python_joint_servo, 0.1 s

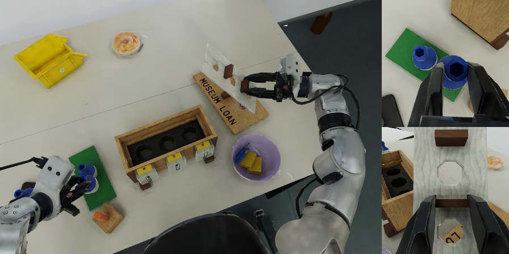R joints -55 -65 40 57 69 -11 85, 360 -239 185, 49 85 -18, 87 -49 1, 32. L joints -23 76 3 -23 -48 66 -43, 283 199 119, 43 -48 -77, -74 -68 1, 21. Camera 82 8 688, 40 -14 -91, -34 -94 0
right.servo_j([-0.965, -1.132, 0.705, 1.003, 1.205, -0.193, 1.482])
right.gripper.move(0.032)
left.servo_j([-0.405, 1.332, 0.047, -0.399, -0.845, 1.150, -0.757])
left.gripper.move(0.021)

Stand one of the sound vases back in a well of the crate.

right.gripper.move(0.000)
left.servo_j([-0.471, 1.338, 0.020, -0.403, -0.861, 1.183, -0.767])
left.gripper.move(0.015)
